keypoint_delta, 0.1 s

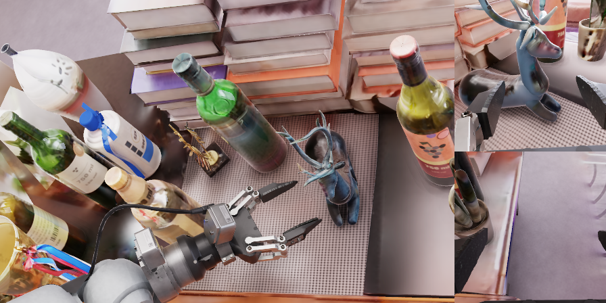R 76 708 243, 11 62 78, 99 -4 -11, 100. L -258 771 360, 86 31 42, 44 0 -90, 68. Camera 859, -39 78 48, 90 45 0

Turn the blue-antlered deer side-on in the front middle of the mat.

L524510515498500504503500496
